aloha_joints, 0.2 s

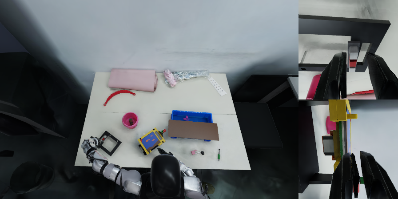R joints 10 -26 22 -21 -80 -27 -7, 194 6 116, 61 79 -7, 6 4 100, 10. L joints -61 81 -105 55 102 0 55, 243 410 68, 30 -15 -94, 48 88 2, 27. Camera 15 51 1146, 47 3 -88, 4 -100 -1
[-1.063, 1.409, -1.833, 0.954, 1.789, -0.001, 0.966, 0.34, 0.179, -0.455, 0.386, -0.372, -1.388, -0.474, -0.121, 0.13]

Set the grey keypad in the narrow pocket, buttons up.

[-1.061, 1.403, -1.833, 0.961, 1.785, -0.001, 0.967, 0.17, 0.179, -0.455, 0.386, -0.371, -1.388, -0.474, -0.121, 0.13]
